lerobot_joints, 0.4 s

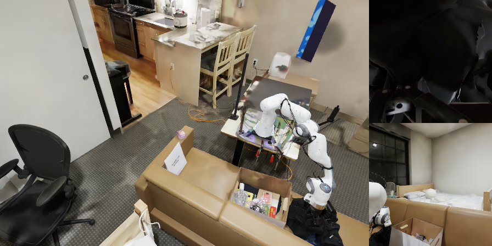R joints 59 80 -14 -70 32 156 93, 503 521 97, 13 12 -98, 88 44 17, 88. Camera 1578 46 1680, -65 -36 -66, -48 87 0
{"j1.pos": 58.8, "j2.pos": 79.7, "j3.pos": -14.2, "j4.pos": -69.5, "j5.pos": 32.3, "j6.pos": 156.0, "j7.pos": 92.8, "grip.pos": 100}

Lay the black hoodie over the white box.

{"j1.pos": 57.9, "j2.pos": 83.1, "j3.pos": -13.6, "j4.pos": -65.0, "j5.pos": 32.1, "j6.pos": 154.4, "j7.pos": 93.1, "grip.pos": 100}
